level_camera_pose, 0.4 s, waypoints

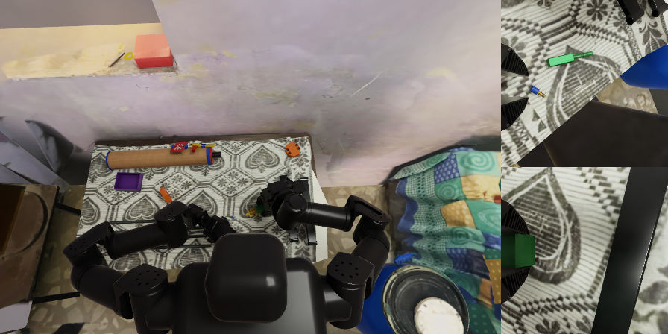R 42 1126 236, -26 96 -9, 35 0 -94, 34. L -81 1107 104, 45 85 -28, -53 0 -85, 24. Camera 1153, -1 94 35, 100 1 0
R511781309474596491535500406034 L480777276545585472447500415024

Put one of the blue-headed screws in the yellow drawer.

R511781309474596491535500406018 L483777275526585454413500450024
